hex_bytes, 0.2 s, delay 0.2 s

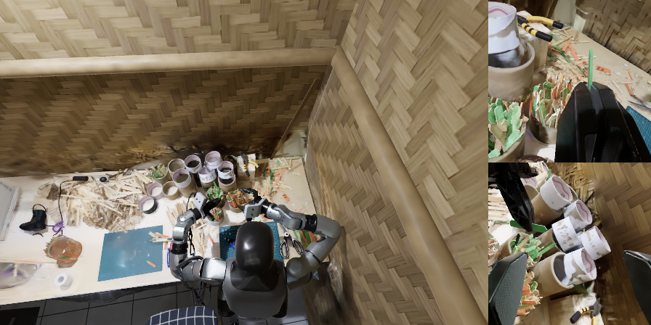R -5 881 394, -82 30 49, 14 -72 68, 67. L -106 979 426, 75 22 63, 66 -22 -71, 1. Camera 1208, 1 84 54, 100 -1 0

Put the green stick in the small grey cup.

8008008008008008002B363B7CD82078D65F8F6FFF
